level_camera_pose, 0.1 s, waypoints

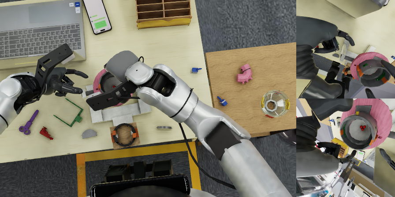R -95 1018 263, -9 99 -4, -38 0 93, 95, tips 83 39 135, 80 154 143, 46 91 76, 21 106 83, 1 113 79. L -206 1035 256, 88 29 -38, 1 -80 -60, 98, tips 69 -54 120, 64 -175 124, 32 -104 59, 13 -114 66, -8 -116 61. Camera 1233, 0 98 20, 100 0 0
R476754316491599496462500593095t500500500i500500500m500500500r500500500l500500500 L449759314588529462501420440098t500500500i500500500m500500500r500500500l500500500

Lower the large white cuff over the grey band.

R477750318490599496462500592098i500499500 Li500499500
